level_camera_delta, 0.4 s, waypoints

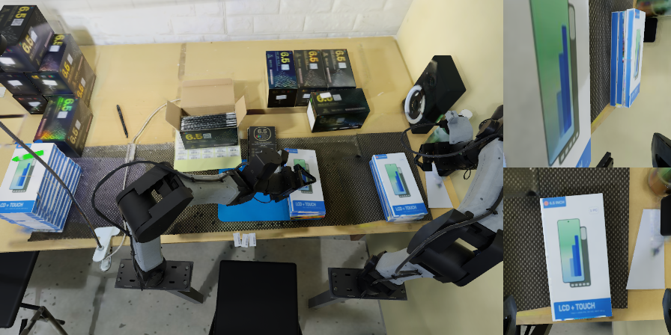R 486 695 393, -3 92 40, 100 1 6, 98. L 153 822 375, 84 51 17, 51 -86 3, 83. Camera 917, 0 88 47, 100 0 0

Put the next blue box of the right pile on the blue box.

R500500500500500500501 L439477496499499502501
